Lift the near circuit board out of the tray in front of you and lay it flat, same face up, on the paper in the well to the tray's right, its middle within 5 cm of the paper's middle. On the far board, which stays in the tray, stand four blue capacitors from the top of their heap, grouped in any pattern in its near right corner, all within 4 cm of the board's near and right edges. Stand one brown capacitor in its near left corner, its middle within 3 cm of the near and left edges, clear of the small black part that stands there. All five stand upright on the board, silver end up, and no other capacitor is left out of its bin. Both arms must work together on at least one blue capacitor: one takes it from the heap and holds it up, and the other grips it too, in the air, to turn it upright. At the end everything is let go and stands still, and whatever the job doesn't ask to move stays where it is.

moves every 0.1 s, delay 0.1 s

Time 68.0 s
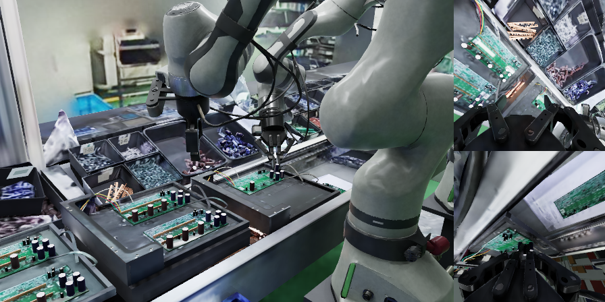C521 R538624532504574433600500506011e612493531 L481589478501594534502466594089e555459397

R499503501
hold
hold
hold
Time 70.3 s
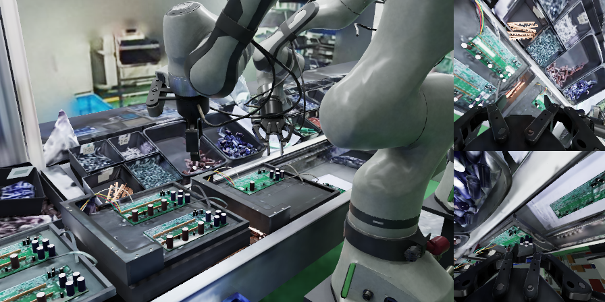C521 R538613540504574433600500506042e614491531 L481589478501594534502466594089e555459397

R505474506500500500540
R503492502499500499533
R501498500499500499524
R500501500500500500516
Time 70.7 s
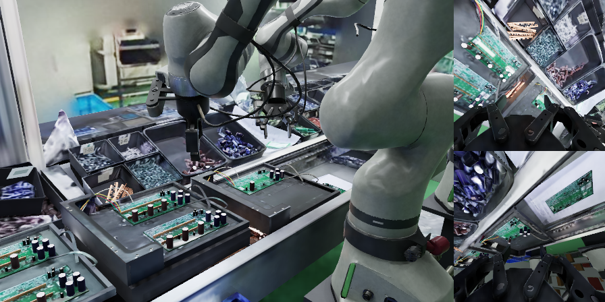C521 R540604542505574433600500507076e617487529 L481589478501594534502466594089e555459397

R500501500500500500508
hold
hold
hold
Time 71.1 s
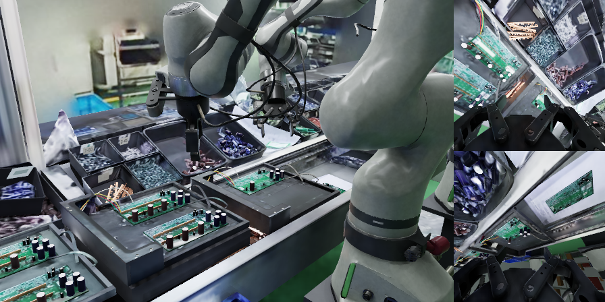C521 R540604542505574433600500506087e617487529 L481589478501594534502466594089e555459397

hold
hold
hold
hold
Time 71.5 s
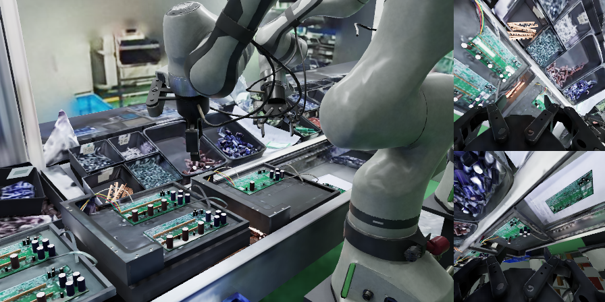C521 R540604542505574433600500506087e617487529 L481589478501594534502466594089e555459397

hold
hold
hold
hold
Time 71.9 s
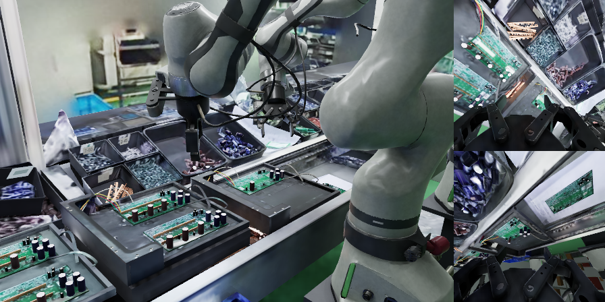C521 R540604542505574433600500507087e617487529 L481589478501594534502466594089e555459397

hold
hold
hold
hold
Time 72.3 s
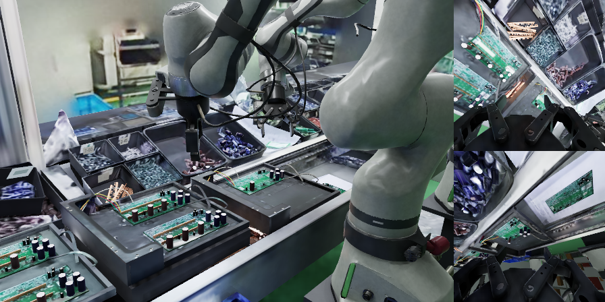C521 R540604542505574433600500507087e617487529 L481589478501594534502466594089e555459397

done
